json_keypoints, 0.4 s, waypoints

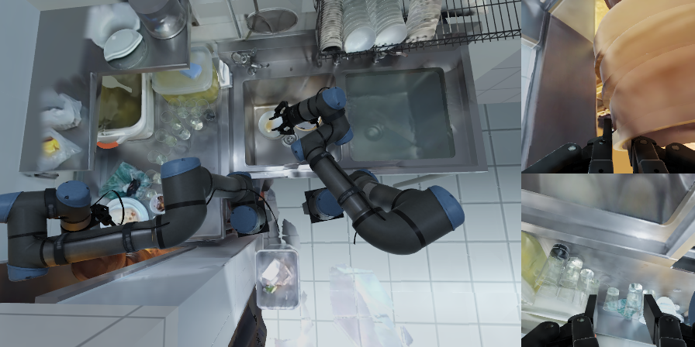R 367 -20 639, 12 70 -70, -98 -2 -18, 42. L 4 735 827, -50 57 -65, -78 -62 5, 14. Camera -7 1 1660, 17 7 -98, -19 -98 -10
{"right": {"points": [352.7, -104.6, 723.1, 397.6, -19.6, 644.9, 336.4, -20.5, 633.5]}, "left": {"points": [64.4, 666.4, 905.0, -9.2, 724.5, 828.2, 17.4, 745.8, 826.3]}}

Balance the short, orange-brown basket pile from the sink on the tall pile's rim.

{"right": {"points": [352.9, -104.5, 723.4, 397.9, -19.5, 645.2, 336.5, -20.5, 633.7]}, "left": {"points": [18.9, 700.0, 884.4, -68.6, 742.5, 813.5, -57.5, 759.3, 812.6]}}
